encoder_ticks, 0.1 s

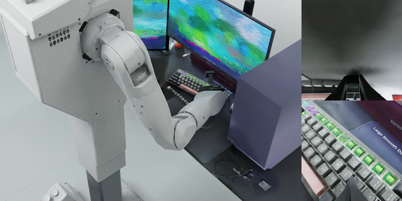R joints -14 -16 29 66 2 -13 37, 613 -45 37, 42 66 -63, 84 -54 -1, 0. L joints 34 42 -89 -94 -88 0 53, 459 126 17, 54 1 -84, -4 100 -1, 16. Torso joints -170. Base. Camera -638 -1107 1563, 46 55 -70, 77 -64 0
1889,1861,2376,2802,2067,1895,2474,0,2438,2527,1036,974,1045,2048,2653,16,-170,0,0,2048

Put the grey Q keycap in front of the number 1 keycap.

1892,1867,2379,2800,2076,1873,2456,0,2438,2526,1036,977,1045,2048,2652,11,-170,0,0,2048
